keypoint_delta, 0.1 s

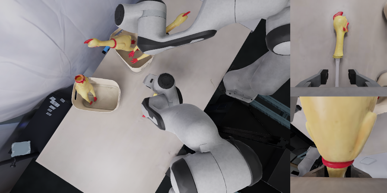R 99 790 371, 65 74 14, -39 17 91, 28. L 91 1003 127, -1 100 0, -89 0 46, 41. Camera 1092, 1 100 9, 100 -1 0

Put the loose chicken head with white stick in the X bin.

R483516508501492525523485475 L502515501496500502504500497
